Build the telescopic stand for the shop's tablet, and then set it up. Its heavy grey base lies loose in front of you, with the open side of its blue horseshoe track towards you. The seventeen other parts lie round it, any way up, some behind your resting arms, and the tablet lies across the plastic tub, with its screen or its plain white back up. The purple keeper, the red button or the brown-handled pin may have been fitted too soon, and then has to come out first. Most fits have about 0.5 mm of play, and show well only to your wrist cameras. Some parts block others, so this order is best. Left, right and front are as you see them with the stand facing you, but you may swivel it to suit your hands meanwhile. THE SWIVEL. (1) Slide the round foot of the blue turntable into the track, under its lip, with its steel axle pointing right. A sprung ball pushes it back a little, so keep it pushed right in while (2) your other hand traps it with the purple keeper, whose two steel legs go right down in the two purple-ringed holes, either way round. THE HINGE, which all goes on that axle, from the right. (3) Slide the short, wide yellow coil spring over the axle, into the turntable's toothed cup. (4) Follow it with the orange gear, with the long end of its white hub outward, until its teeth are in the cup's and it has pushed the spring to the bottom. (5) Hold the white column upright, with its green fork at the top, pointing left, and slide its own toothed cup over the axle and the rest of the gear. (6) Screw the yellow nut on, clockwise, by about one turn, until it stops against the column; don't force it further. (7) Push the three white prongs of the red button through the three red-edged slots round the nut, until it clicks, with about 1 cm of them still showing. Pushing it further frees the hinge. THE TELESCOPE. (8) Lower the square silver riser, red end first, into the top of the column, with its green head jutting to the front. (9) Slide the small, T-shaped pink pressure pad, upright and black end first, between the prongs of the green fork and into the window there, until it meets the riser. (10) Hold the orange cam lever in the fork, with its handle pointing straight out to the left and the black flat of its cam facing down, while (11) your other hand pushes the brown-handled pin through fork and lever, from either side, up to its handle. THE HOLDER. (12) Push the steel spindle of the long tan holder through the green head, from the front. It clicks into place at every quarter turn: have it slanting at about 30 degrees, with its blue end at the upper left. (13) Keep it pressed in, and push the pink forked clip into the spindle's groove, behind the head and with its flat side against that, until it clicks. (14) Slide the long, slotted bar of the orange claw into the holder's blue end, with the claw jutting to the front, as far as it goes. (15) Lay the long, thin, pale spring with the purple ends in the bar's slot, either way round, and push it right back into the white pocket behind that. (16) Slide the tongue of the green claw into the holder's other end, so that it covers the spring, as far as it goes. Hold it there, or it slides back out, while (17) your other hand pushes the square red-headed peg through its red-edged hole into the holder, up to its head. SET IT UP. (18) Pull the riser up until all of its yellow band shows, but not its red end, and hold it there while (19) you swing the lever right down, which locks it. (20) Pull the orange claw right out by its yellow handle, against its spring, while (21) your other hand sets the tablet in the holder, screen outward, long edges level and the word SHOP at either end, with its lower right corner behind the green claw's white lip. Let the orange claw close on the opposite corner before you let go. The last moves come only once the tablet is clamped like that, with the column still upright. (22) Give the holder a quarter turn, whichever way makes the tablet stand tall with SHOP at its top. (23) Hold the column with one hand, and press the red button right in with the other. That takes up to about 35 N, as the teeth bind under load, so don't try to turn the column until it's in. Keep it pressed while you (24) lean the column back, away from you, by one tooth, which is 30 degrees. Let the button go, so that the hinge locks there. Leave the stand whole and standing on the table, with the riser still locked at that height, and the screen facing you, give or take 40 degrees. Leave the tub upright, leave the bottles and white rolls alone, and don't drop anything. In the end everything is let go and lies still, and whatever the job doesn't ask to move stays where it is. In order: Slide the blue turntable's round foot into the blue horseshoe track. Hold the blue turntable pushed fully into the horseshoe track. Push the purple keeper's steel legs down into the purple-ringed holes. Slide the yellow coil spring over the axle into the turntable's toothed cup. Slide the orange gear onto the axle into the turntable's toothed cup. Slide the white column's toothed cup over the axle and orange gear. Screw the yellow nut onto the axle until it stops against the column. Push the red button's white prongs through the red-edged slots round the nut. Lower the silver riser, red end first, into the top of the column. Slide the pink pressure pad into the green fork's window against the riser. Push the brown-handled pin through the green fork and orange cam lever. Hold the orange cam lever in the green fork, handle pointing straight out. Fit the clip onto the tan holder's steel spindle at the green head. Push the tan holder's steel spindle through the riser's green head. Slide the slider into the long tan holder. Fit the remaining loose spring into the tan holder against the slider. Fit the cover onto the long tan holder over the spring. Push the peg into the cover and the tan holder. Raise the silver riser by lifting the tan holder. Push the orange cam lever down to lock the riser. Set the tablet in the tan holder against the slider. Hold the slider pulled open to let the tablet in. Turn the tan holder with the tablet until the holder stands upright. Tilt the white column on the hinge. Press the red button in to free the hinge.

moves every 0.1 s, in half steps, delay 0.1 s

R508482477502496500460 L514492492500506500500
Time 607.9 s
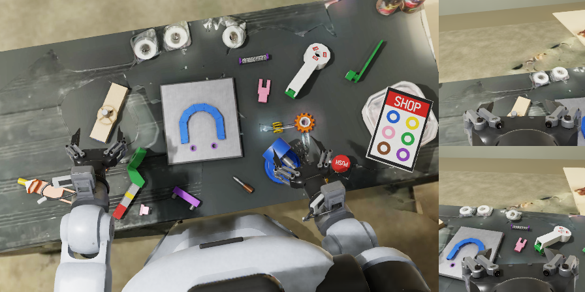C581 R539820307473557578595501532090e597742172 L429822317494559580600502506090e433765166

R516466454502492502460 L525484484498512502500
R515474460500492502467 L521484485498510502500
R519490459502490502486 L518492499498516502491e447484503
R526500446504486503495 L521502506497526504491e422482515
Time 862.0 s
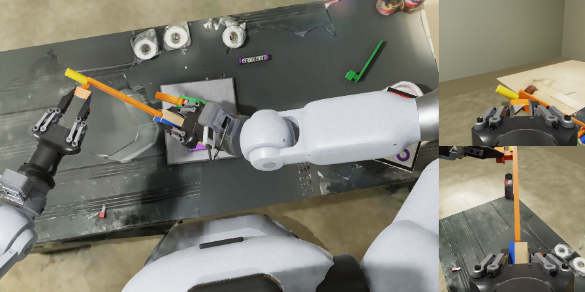C581 R467792316432566530539498592027e605715301 L434764322537522590593501462030e367693193

L511512496
L515514494
L509510495
L503506496
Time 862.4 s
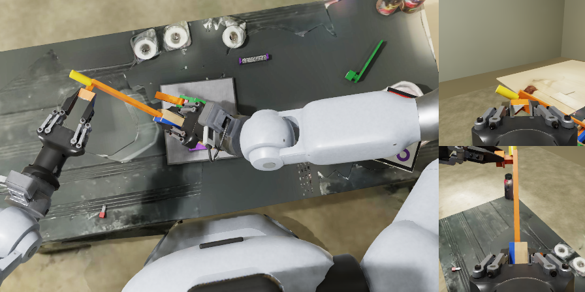C581 R467792316432566530539498592027e605715301 L435765322537523590593501462030e367693194

hold
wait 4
L517514493
L535524486
L543532483
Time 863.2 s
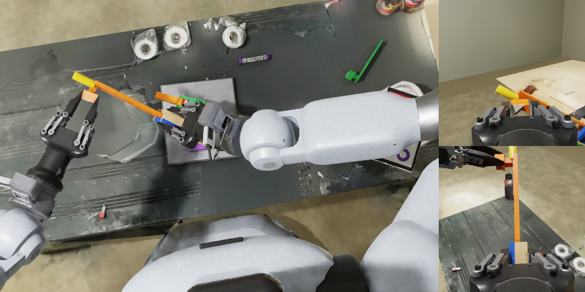C581 R467792315432566530539498592027e605715301 L438766321536523590593501462030e366693197

L543532483
L543530483
L544530481
L544530481500500498490
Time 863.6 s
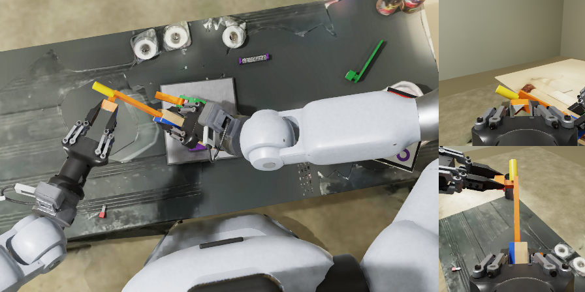C581 R467792316432566530539498592027e605715301 L446772318536522591593501463030e365696207

L548532480
L533522487
L526518490
L524516492
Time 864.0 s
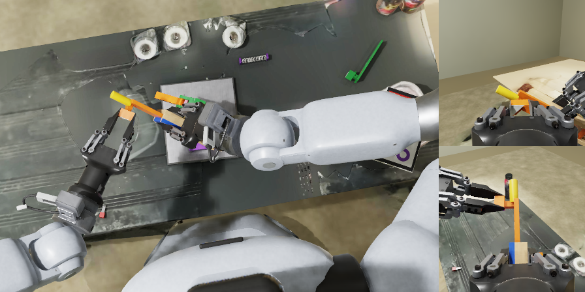C581 R467792315432567530539498592027e605715301 L453777315536522590593501463030e365700218

L526518490e504528523
L517512493e503522509
L513510496
L513510496
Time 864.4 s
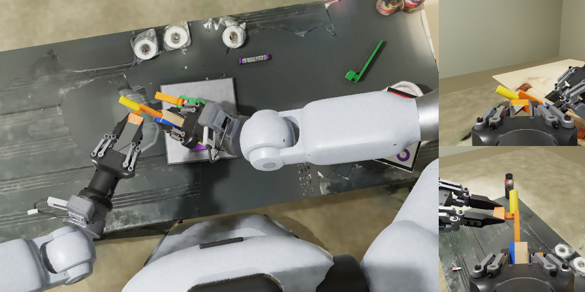C581 R467792315432567530539498592027e605715301 L457780313536522591593500463030e366704222

L515510496
L513508496
L511508496
L513508496
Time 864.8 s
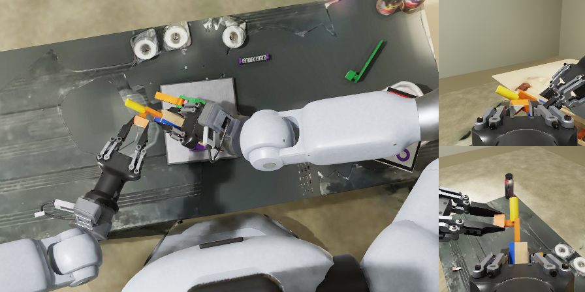C581 R467792315432567530539498592027e605715301 L459781312536522590593501463030e366706224

L511508498
L506504499e502514498
Le501510492
hold
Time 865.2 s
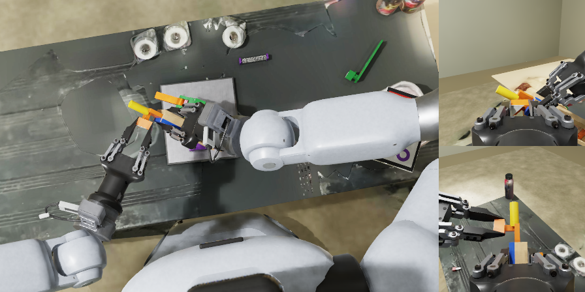C581 R467792315432567530539498592027e605715301 L461782312536522591593500463030e367708226

hold
hold
R500500500500500500514 L502500500502500500514
R500500500500498500511 L502500500502500500510
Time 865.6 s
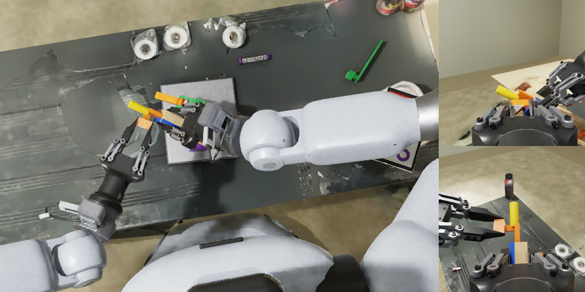C581 R467792315432567530539498592027e605715301 L461782311536522591593501463030e367708225

R518484491500498500509 L496498487500500500508
R537466484 L484492475
R545454475 L482490464
R545452473 L484490465
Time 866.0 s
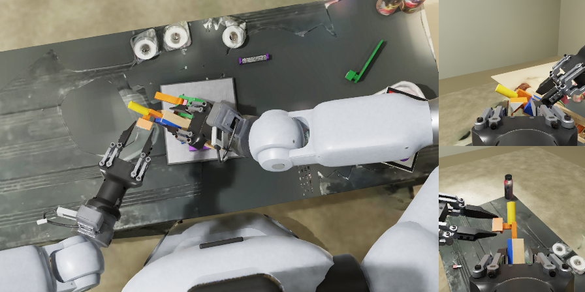C581 R473787314432567530539498592036e611711297 L459781307537522590593501462039e366706222

R541450499506498503493 L489494480
R536450524513498504493 L495498493
R527464529511498504494
R525478535512496502500
